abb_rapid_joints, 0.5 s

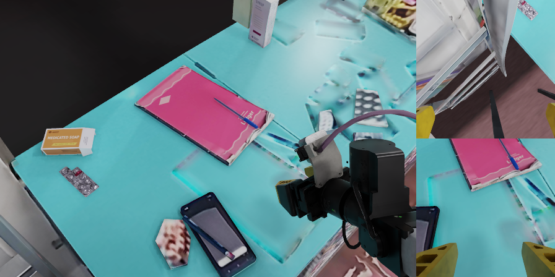R joints 7 90 46 6 -17 -11, 412 -214 120, 71 38 -59, 44 -90 -3, 54. L joints 12 78 97 -84 6 11, 273 351 307, 43 -1 -90, -1 -100 1, 94. Camera 68 -33 698, 61 -4 -79, -7 -100 0
T_ROB_R: MoveAbsJ [6.6,90.3,46.1,5.7,-16.9,-10.7], vmax, fine, tool0;
T_ROB_R: g_MoveTo 54.5;
T_ROB_L: MoveAbsJ [11.8,77.7,97.0,-84.3,5.7,10.8], vmax, fine, tool0;
T_ROB_L: g_MoveTo 94.4;

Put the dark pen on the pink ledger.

T_ROB_R: MoveAbsJ [16.3,80.1,37.5,8.9,-18.1,-11.6], vmax, fine, tool0;
T_ROB_R: g_MoveTo 49.7;
